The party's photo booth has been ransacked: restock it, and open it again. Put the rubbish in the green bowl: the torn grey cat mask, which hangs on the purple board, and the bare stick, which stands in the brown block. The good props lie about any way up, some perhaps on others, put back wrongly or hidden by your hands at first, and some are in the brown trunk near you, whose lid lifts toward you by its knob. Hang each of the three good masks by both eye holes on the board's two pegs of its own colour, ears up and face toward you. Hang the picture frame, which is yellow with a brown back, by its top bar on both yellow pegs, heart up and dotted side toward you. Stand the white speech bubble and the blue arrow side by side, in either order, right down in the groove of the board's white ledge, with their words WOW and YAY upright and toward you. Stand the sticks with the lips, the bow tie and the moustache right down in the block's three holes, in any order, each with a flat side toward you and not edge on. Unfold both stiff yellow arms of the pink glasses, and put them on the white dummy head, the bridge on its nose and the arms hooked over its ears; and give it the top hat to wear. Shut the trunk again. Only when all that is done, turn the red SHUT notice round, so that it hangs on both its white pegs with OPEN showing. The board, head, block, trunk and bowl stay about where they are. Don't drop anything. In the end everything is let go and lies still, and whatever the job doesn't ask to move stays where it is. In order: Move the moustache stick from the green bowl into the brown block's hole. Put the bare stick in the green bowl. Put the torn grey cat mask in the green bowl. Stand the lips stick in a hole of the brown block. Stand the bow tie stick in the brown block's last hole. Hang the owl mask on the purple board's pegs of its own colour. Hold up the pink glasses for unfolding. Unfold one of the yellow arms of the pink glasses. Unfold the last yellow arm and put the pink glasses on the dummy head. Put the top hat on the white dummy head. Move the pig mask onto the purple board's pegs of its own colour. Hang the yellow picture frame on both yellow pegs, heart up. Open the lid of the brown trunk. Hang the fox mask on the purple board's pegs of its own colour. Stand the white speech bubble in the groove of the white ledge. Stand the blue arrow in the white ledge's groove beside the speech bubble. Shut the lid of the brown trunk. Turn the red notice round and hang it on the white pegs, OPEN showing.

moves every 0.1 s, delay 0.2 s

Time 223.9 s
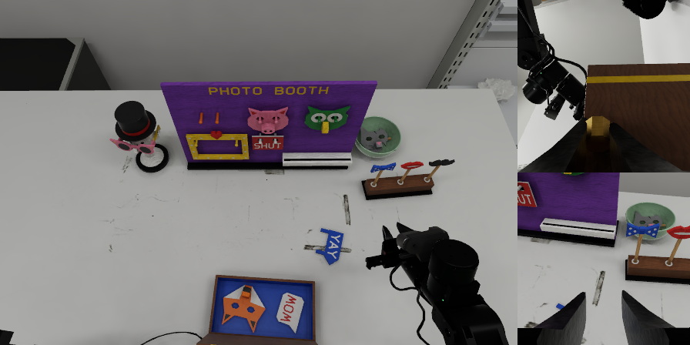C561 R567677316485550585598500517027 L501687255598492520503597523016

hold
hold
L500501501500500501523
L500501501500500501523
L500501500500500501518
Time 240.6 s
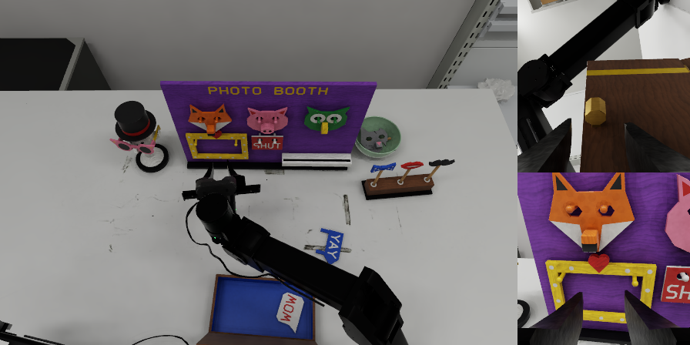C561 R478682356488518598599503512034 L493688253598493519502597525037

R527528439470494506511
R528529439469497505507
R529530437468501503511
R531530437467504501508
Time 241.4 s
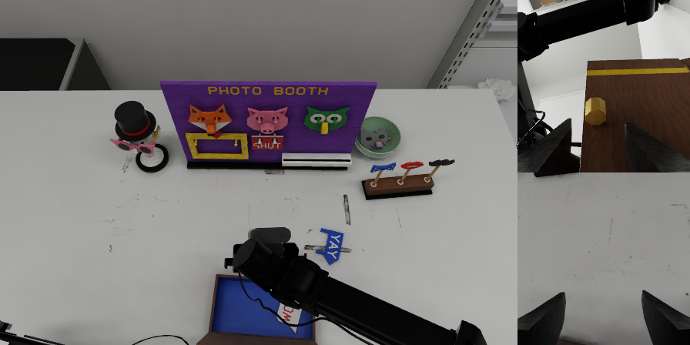C561 R499702311479578559597522506063 L493688253598493519502597525037

R532521441473519492500
R530518446476519491500
R523513460483515492500
R518510472489511493500
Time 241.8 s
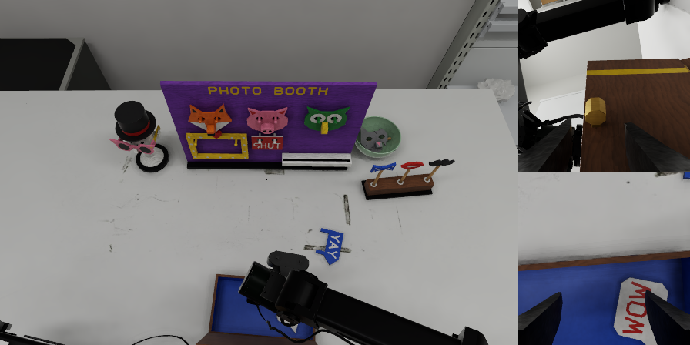C561 R511711289495596529598511481066 L493688253598493519502597525037

R511505486495507495500
R507502494498503497500
R504500499
R504499500
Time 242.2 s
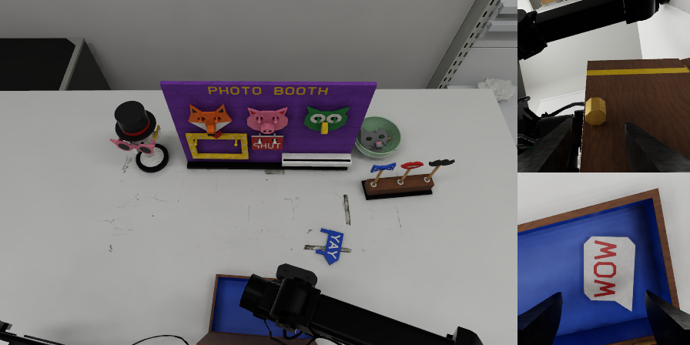C561 R515714280504599516595502469066 L493688253598493519502597525037

R504499500
R504499500
R503499500
R502499500
hold
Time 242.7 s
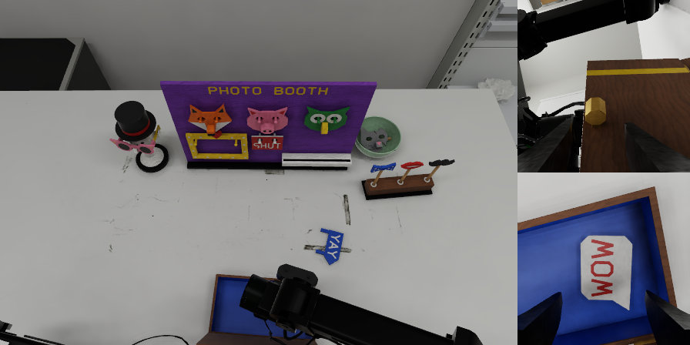C561 R515714279504599515595501468066 L493688253598493519502597525037

hold
hold
hold
hold
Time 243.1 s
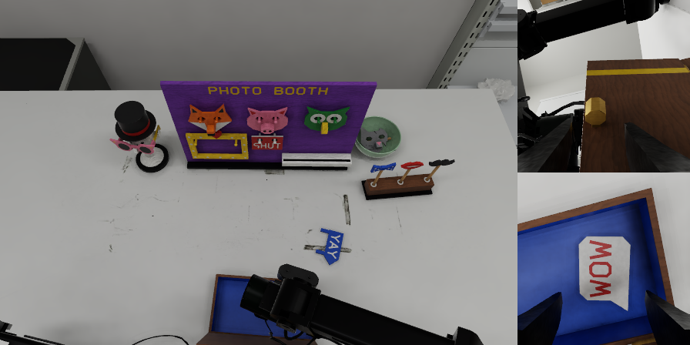C561 R516714279505599516595500468066 L493688253598493519502597525037

R500503501
R500506502500501500500
R500511504
R499515505500502500500
R499516506
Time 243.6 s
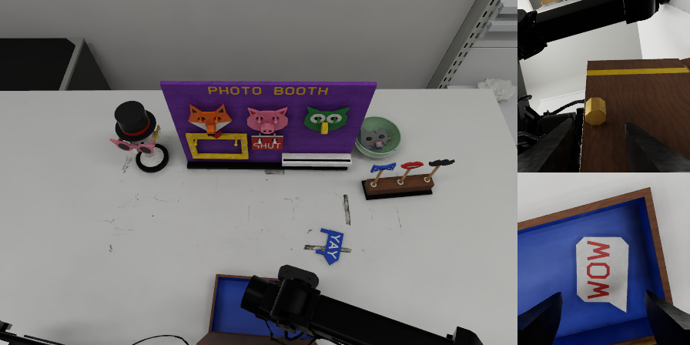C561 R516715279505599516595500468066 L493688253598493519502597525037

R498514505
R499511504
R499508503
R499507503
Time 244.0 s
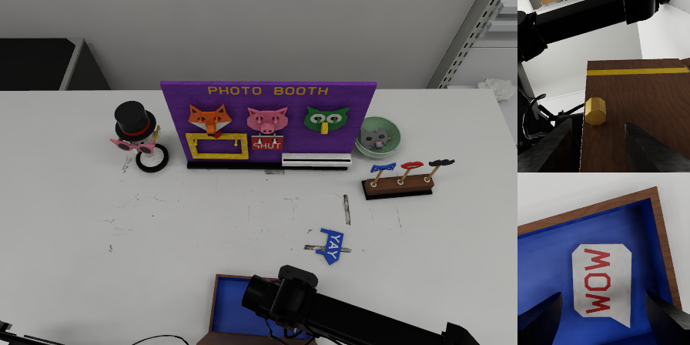C561 R517721281506599515594499466066 L493688253598493519502597525037

R499508504
R499508504
R499507503
R499506502
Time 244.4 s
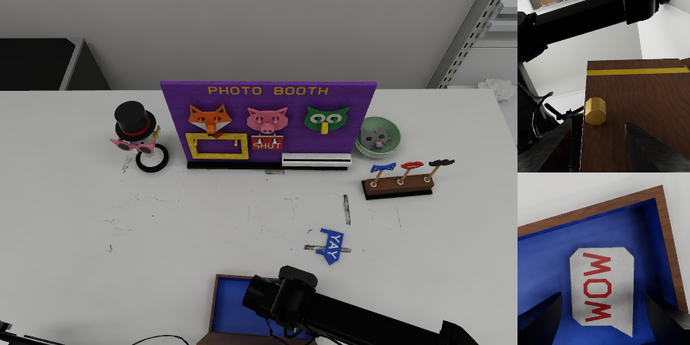C561 R517723281506599515594500466066 L493688253598493519502597525037

R499504502
R499503502
R500503502500500499460
R500503502500500499460
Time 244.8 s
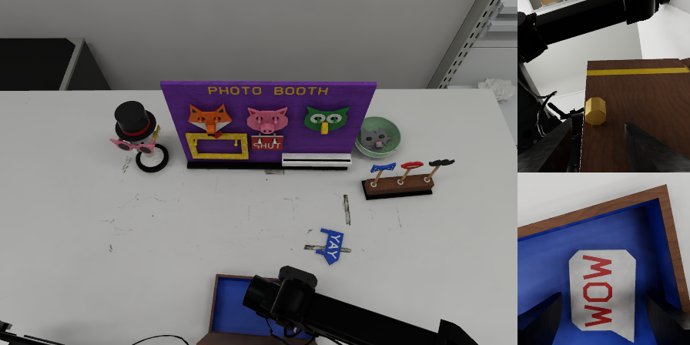C561 R517724281506599516594500466066 L493688253598493519502597525037

R500503501500500499460
R500503501500500499460
R500503501500500499460
R500503501500500499460
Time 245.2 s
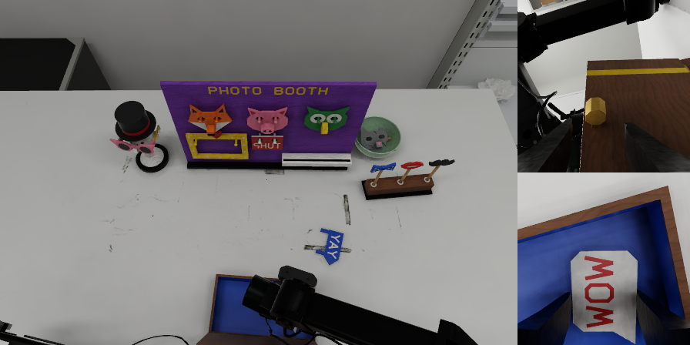C561 R516724282506599516594500466051 L493688253598493519502597525037

R500503501
R500503501
R500502501
R500503501
R500503501
R500503501
R500502501
R500502501
R500503501
R500503501
R500503501
R500503501
R500502501
R500499501
R500496501
R500487502
R500478503
R500469506500498501490
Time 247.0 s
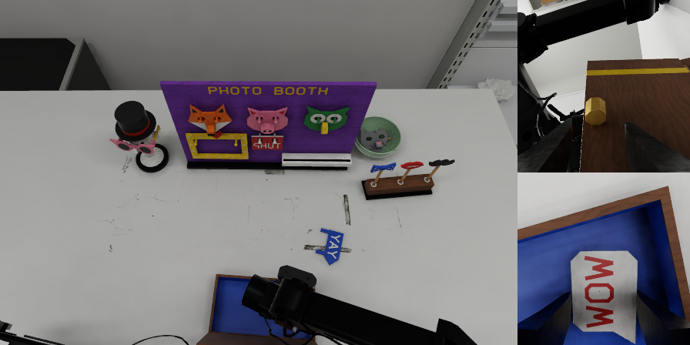C561 R517724282507599516594499466051 L493688253598493519502597525037

R501465508500496501490
R502463517500488501490
R503465525500481500490
R504475538500471500490
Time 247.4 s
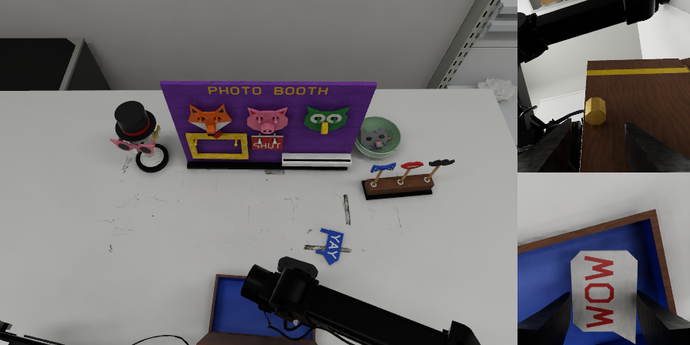C561 R516714285506598516595499469051 L493688253598493519502597525037

R504486546500463500490
R502504549500461501490
R499515547501461502490
R496525540501467503490
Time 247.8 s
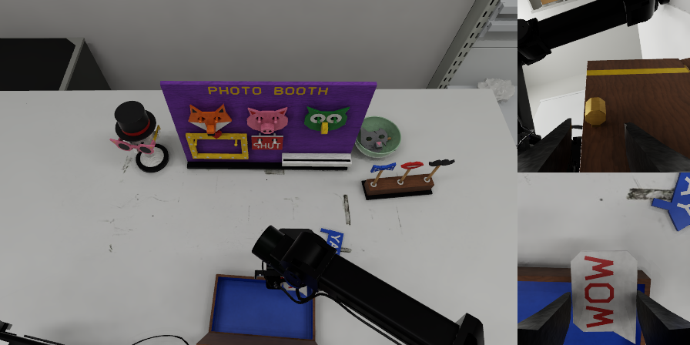C561 R519707299502599517600497502051 L493688253598493519502597525037

R496531532500472502490
R495530522500480503490
R494526517501485503490
R493519510501491504490
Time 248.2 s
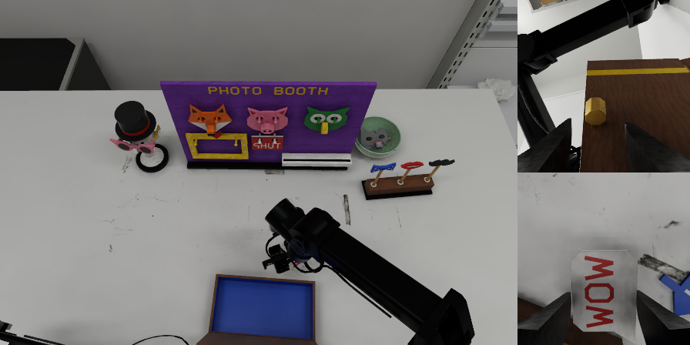C561 R521717313496599515593498537051 L493688253598493519502597525037

R493514506501495504490
R494508503501498503490
R495504502501499503490
R495501502500499503490
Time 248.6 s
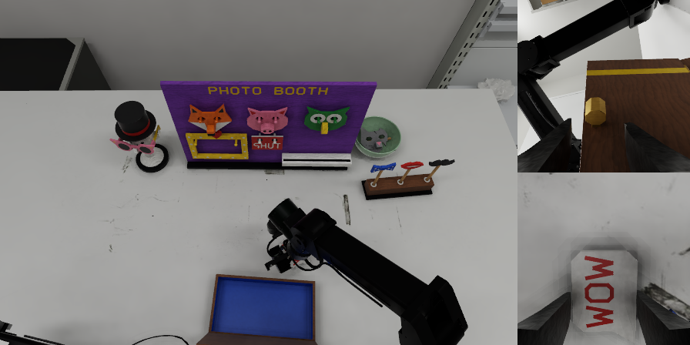C561 R520725316494599515589498546051 L493688253598493519502597525037

R495499501
R495498501
R495498501
R495498501
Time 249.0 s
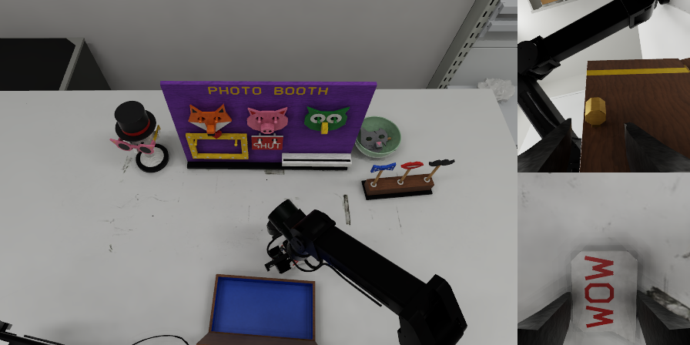C561 R520726316494599515588498547051 L493688253598493519502597525037

R496499501
R496499501
R497499501
hold
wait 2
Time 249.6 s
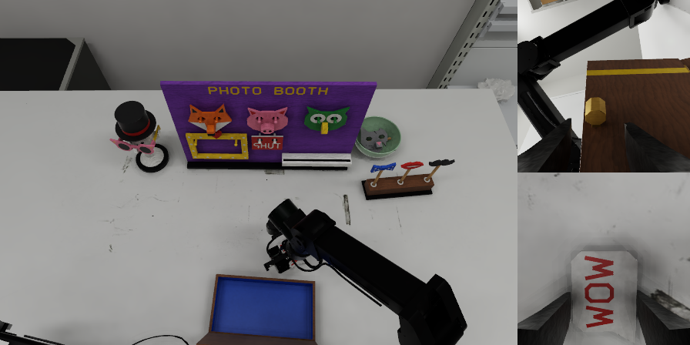C561 R519726316492599515588500547051 L493688253598493519502597525037

R500499501501500500515
R500499501500500500515
R500499501500500500513
hold
hold
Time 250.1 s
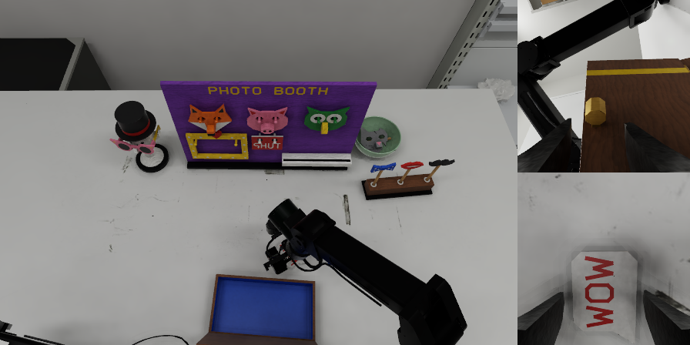C561 R519726316491598515588500547064 L493688253598493519502597525037

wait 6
R500496499
R501492498
R501484497500499500500
R501477496501497499500
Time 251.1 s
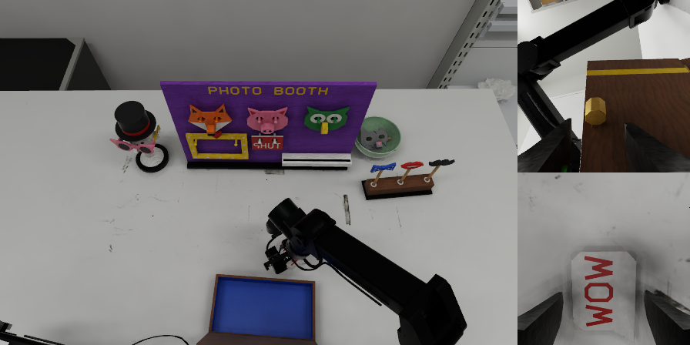C561 R519726316492599515588500547065 L493688253598493519502597525037

R501477496501487496500
R500480495501478493500
R500488497500465488508
R498496498500456484508
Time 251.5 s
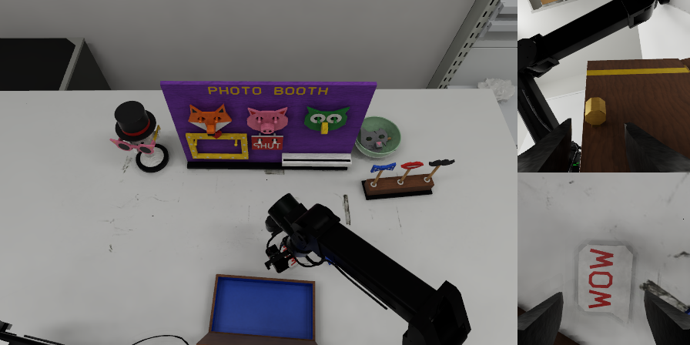C561 R519718315492599515584498555065 L493688253598493519502597525037

R498501499498449483511
R497500499497446483507
R497500500496446483512
R496500499495445483509
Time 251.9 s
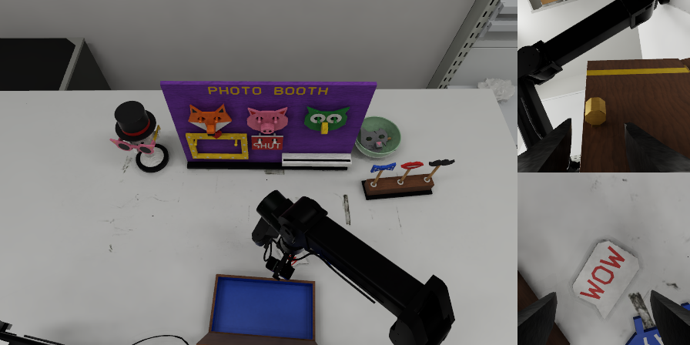C561 R518716316502599512542488590076 L493688253598493519502597525037

R497501498493450484506
R498501498493455486500
R499501497494467490500
R499500497495476493500
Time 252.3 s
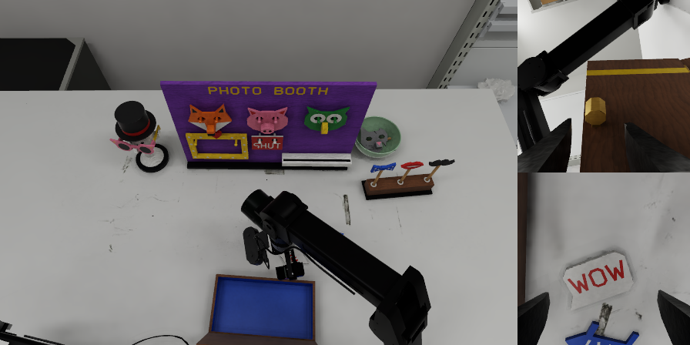C561 R516716317513599511479492597087 L493688253598493519502597525037

R499500497497488496500
R500501497498495498500
R500501496
R500501496
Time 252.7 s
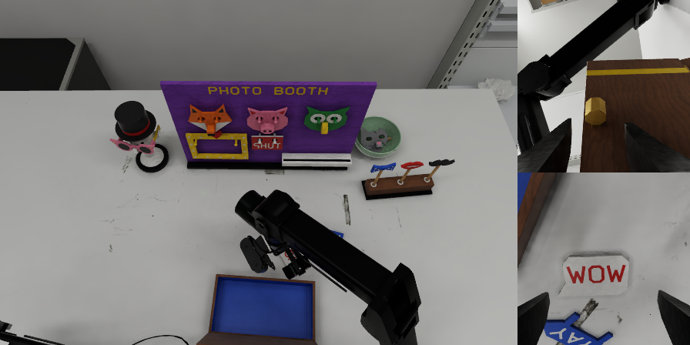C561 R516716317517598511454498589087 L493688253598493519502597525037

R500501497
R500501497
R500501497
R500500498
hold
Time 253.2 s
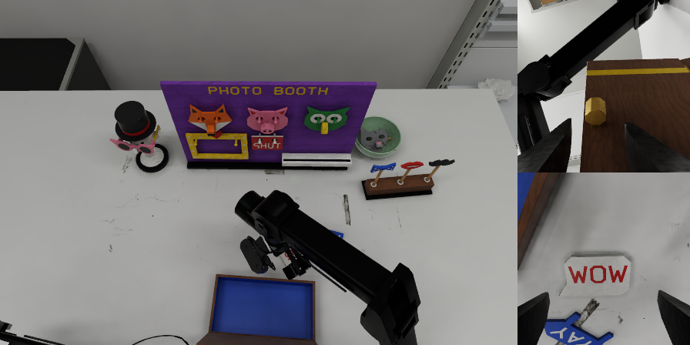C561 R516716317518598511453499588087 L493688253598493519502597525037

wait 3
R501503499
R502506499
R503512499500500499500
R503515501
R502510501
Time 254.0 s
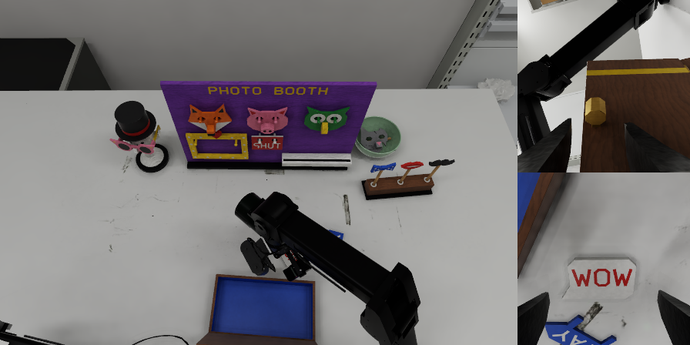C561 R516718316519598510453500588087 L493688253598493519502597525037

R503509502
R504510503501500499500
R504510503
R503508503
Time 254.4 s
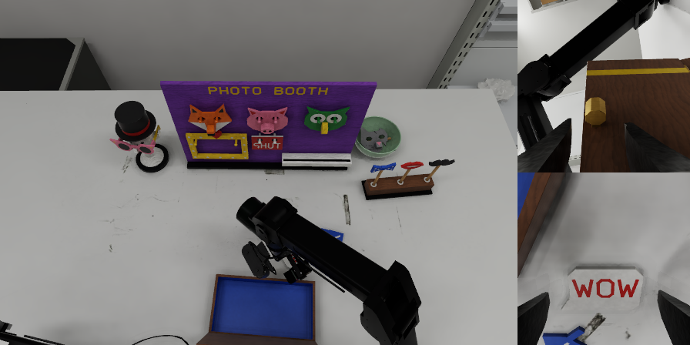C561 R517722315519598509453501588087 L493688253598493519502597525037

R503509503
R503509503
R504509503
R503506503
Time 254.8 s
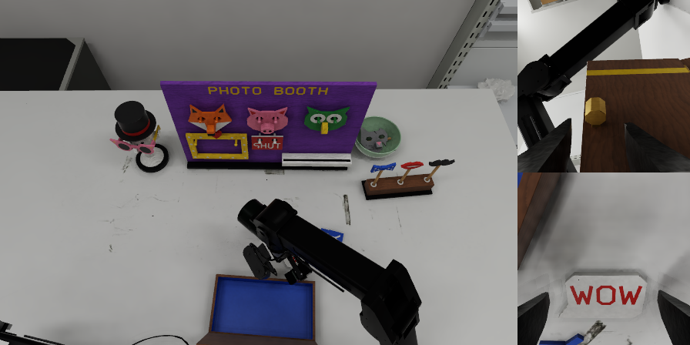C561 R517724316519598510453501588087 L493688253598493519502597525037

R503505503
R503505503
R503504502
R503504502
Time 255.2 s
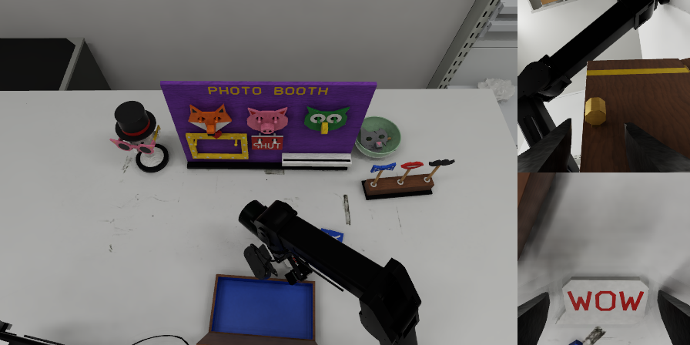C561 R518726316519598510453500588087 L493688253598493519502597525037

R503504502501500499460
R503504502501500499460
R502504502501500499460
R502504502500501499460
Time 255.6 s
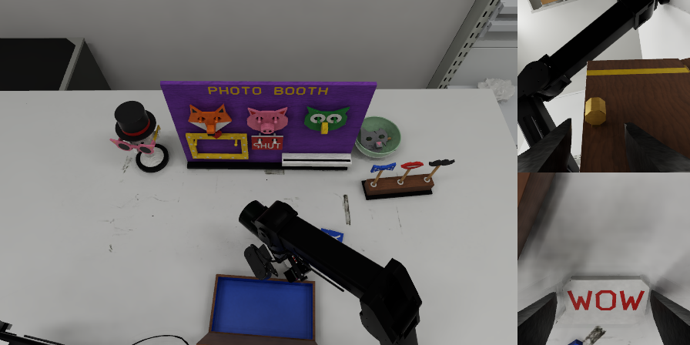C561 R518726316519598510452500588071 L493688253598493519502597525037

R503504501500501499460
R502503501500501499460
R502503501
R502503500
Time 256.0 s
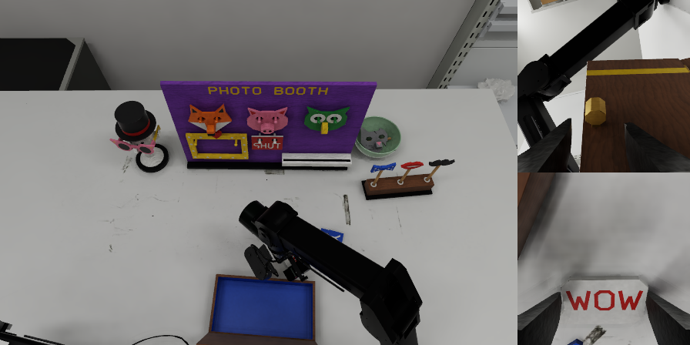C561 R518726316519598510452500588067 L493688253598493519502597525037

R502503501
R502503501
R502503501
R502503501
R502503500
R502503501
R502503501
R502503501
R502503501
R502503501
R502503501
R502500501
R502496501
R502487502
R501478502501501501490
R502471508506506504490
R502468514510511507490
R504470524516519512490
R504474531521524516490
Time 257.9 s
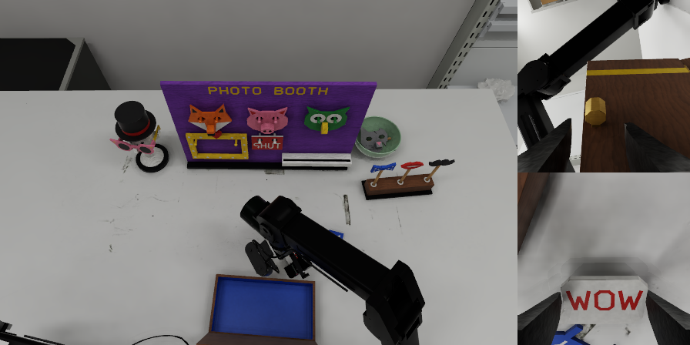C561 R519721318518598512456497590067 L493688253598493519502597525037

R504476536524528520490
R503478538524529521490
R502477539524529523490
R503476539524529525490
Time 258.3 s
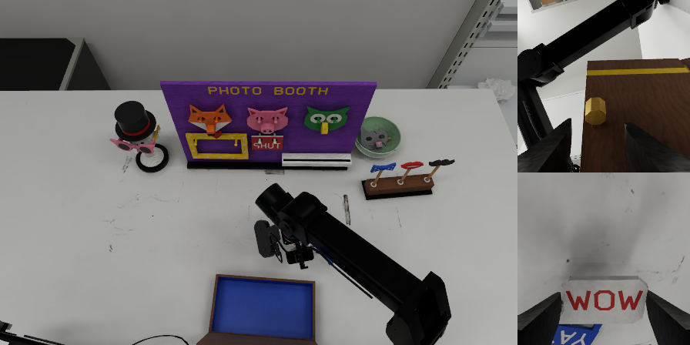C561 R522713328507595531486470594067 L493688253598493519502597525037

R503474540524529527490
R502472542524530529490
R503470545526531533490
R504468548527532536490
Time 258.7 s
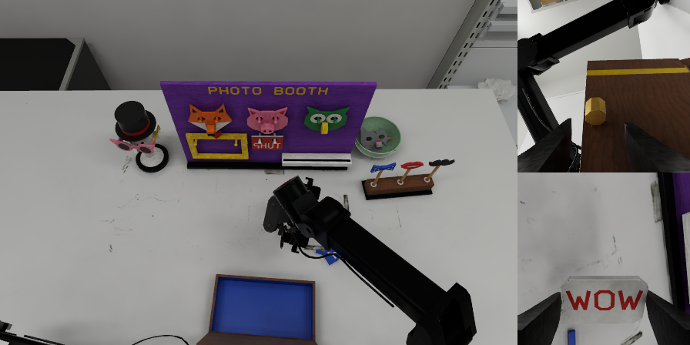C561 R524708341497584555529448580067 L493688253598493519502597525037

R505464552529533541490
R505461553531533544490
R506461552531531546490
R507464550530528546490
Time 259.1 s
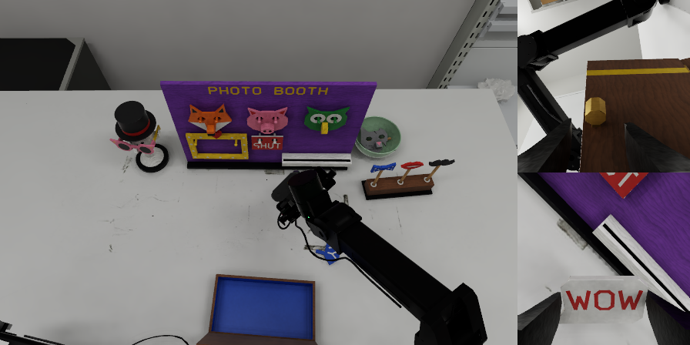C561 R525703355493565576571449549067 L493688253598493519502597525037

R506475540525521538490
R505483530521516530490
R503491516513509519490
R503494508508505511490
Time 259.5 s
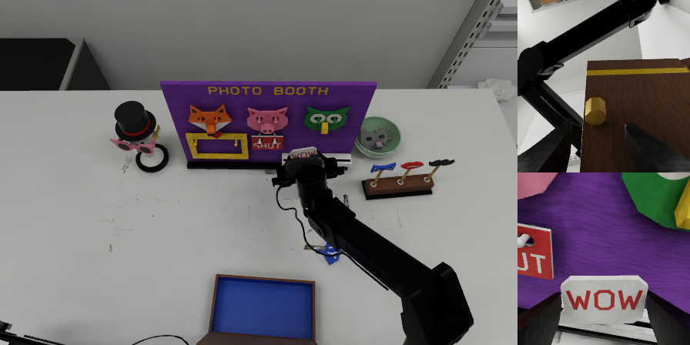C561 R528695374499531595599487506067 L493688253598493519502597525037

R502493504505503505490
R501492502504502503490
R501491501503502502490
R501490501503502502490
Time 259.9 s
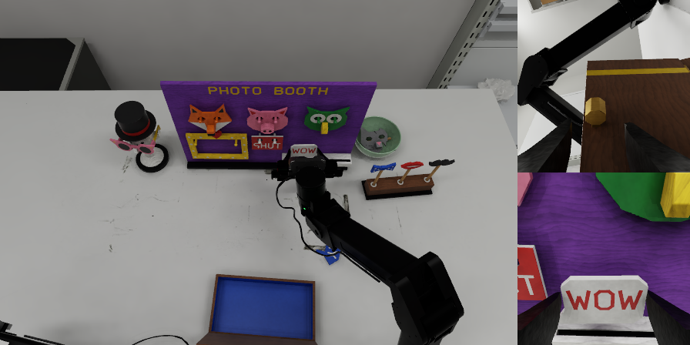C561 R528696376501525597600498500068 L493688253598493519502597525037

R501491501503502502490
R500491501503501502490
R499492501
R499494501
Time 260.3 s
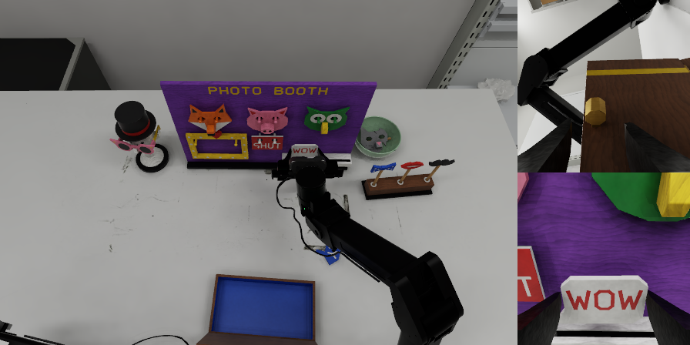C561 R529696377502524597600499499068 L493688253598493519502597525037

R499495500
R499495500
R500496500
R500498501
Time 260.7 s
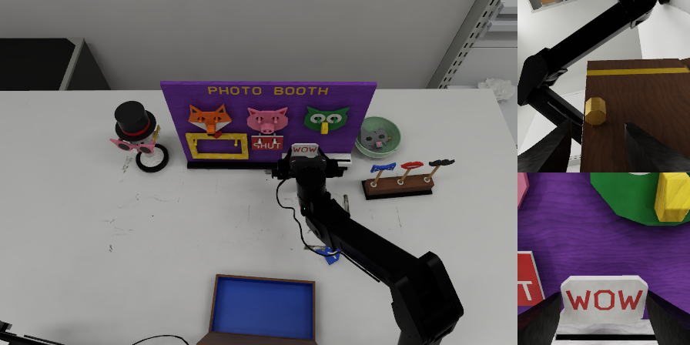C561 R528695377502523597600500498068 L493688253598493519502597525037

hold
hold
hold
hold
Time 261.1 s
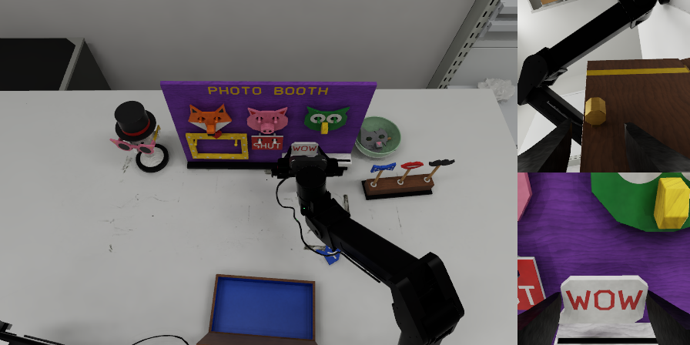C561 R528694377502522598600500498068 L493688253598493519502597525037

R500503500
R500506500
R500513500
R500520500
R501523500
R501520500
R501515500
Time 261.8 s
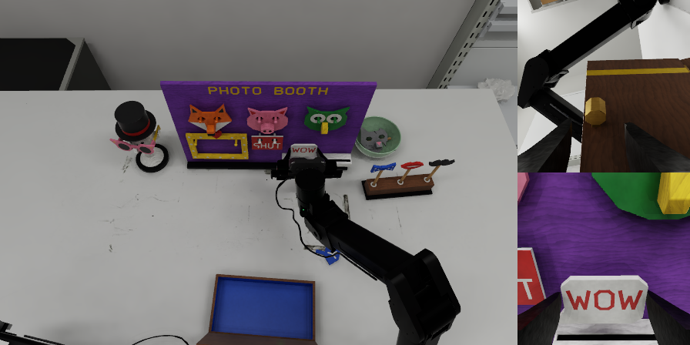C561 R528697377501521598600500498068 L493688253598493519502597525037

R501513500
R501513499
R501513499
R501512500
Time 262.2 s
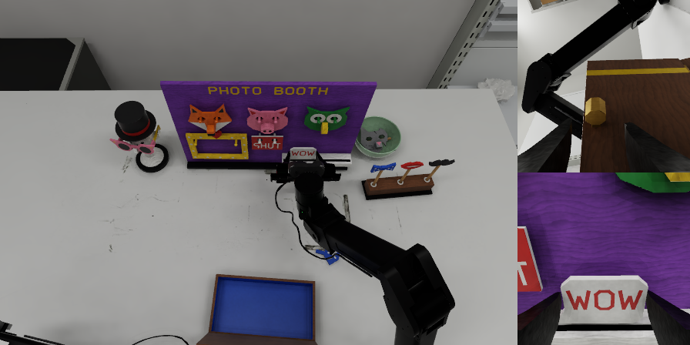C561 R528701377502521598600501498068 L493688253598493519502597525037

R501512500
R501512500
R501511500
R501509500
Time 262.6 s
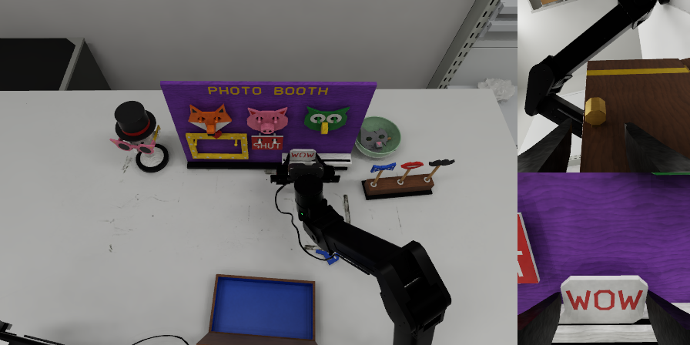C561 R528704378502521598600501498068 L493688253598493519502597525037

R501508500
R501507499
R501506499
R501506499
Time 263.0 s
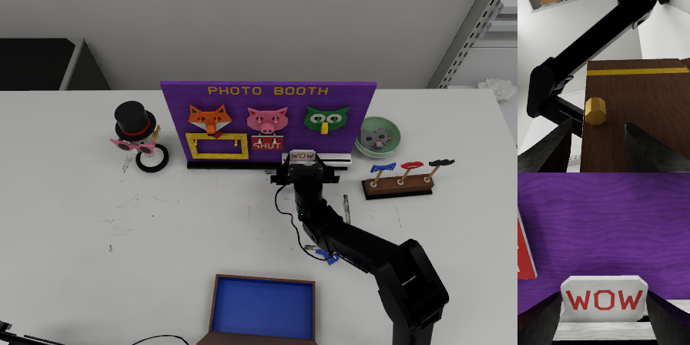C561 R528705378502521598600501498068 L493688253598493519502597525037

R501506499
R500505499
R500503499
R500502499
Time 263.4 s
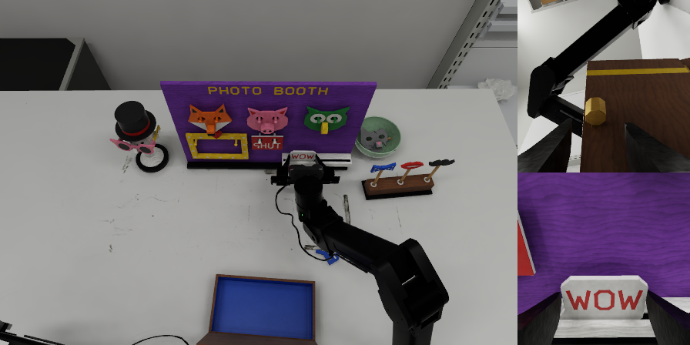C561 R528706378502522598600501498068 L493688253598493519502597525037

R500502500
R500502500
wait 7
R500502500500500500514
R500501500500500500509
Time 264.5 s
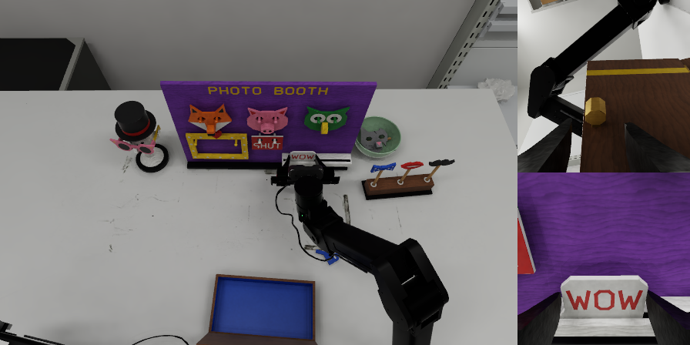C561 R528706378501521598600500498068 L493688253598493519502597525037

R500501500500500500507
R500496500
R500495500
R500495500
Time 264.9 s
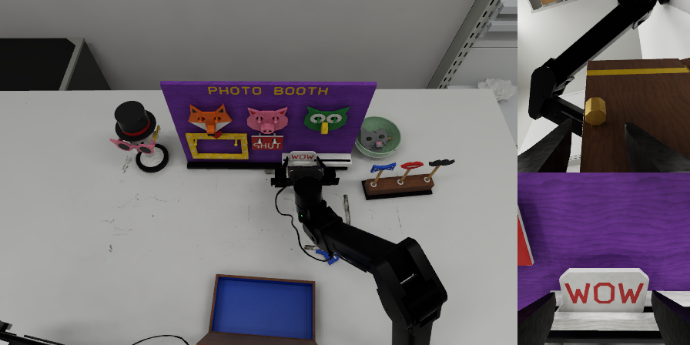C561 R528708378502523597600499499076 L493688253598493519502597525037

R500496500
R500497500
R500498500
hold
